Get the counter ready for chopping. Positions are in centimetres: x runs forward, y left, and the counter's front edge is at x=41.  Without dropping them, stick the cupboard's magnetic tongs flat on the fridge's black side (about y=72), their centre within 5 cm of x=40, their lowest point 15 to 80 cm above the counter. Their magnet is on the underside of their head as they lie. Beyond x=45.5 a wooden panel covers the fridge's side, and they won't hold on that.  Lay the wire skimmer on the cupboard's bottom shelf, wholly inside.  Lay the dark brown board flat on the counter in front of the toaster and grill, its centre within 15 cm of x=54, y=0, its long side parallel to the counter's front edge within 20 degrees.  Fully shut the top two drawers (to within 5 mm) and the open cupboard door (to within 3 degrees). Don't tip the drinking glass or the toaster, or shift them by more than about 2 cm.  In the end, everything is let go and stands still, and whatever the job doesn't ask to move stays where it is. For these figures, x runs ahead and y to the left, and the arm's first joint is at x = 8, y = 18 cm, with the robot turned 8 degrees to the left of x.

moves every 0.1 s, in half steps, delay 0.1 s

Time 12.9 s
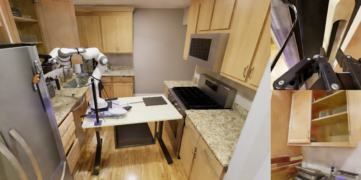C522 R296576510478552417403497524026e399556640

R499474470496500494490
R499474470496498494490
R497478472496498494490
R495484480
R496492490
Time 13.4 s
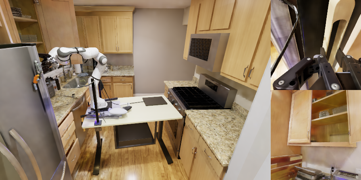C522 R296573507479551416403499524026e397555639

R496496498
R500500502
R502500506
R506502506
R506502506
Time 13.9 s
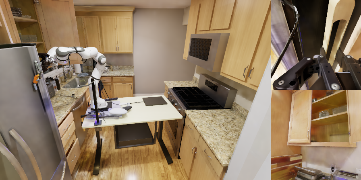C522 R295572506480550416403501524026e395554638

R506502506
R504502506
R504502506
R504502506
R502502506
R502502504
R500504504
R500504504
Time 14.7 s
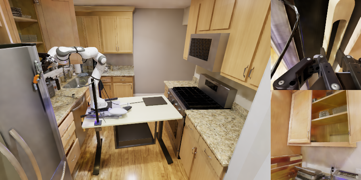C522 R295572506480550416403501524026e396554638

R500504502
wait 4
R500498492
R499498484
R501498478
R499498478
